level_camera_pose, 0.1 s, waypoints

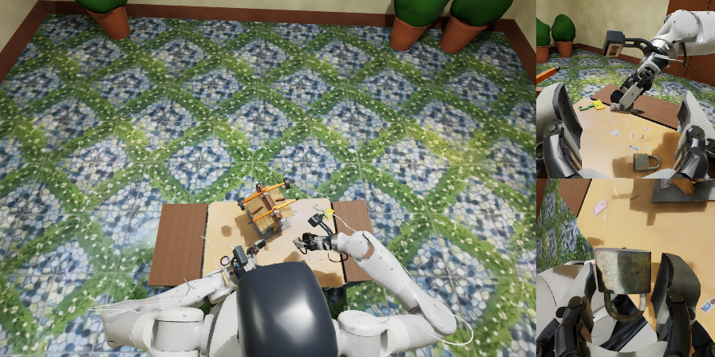R 160 1135 289, -82 55 17, 55 66 52, 55. L 35 1026 224, 85 -26 47, 45 -13 -88, 94. Camera 1324, 2 89 46, 100 -2 0
R540784322418555517555566552055 L509757306585474547545487412094

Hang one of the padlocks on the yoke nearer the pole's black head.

R537775323416553515554573543033 L509756306585475547545487412095
